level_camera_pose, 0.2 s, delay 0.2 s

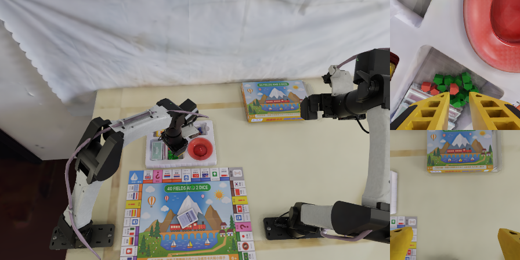R 369 554 399, -2 88 47, 100 1 4, 94. L -72 834 414, 0 100 -2, 63 -2 -78, 20. Camera 874, 0 86 51, 100 0 0
R592639350498588547600501504094 L482708353500600498563498422020

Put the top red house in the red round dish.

L481709354500600498564498423020
